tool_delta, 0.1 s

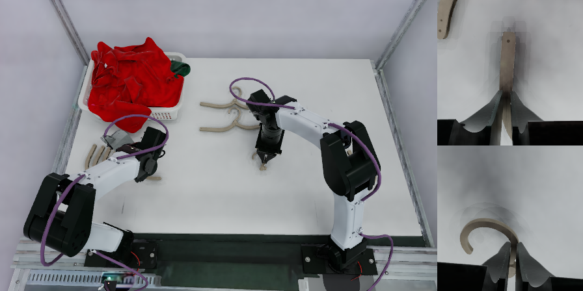R 141 915 459, 5 99 9, 96 -2 -29, 8. L -269 918 419, -48 77 42, 66 -1 75, 11. Camera 947, -1 87 48, 100 1 0

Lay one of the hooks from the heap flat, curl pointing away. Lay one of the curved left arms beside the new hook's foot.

R482475492498506527492 L500492507504504498489
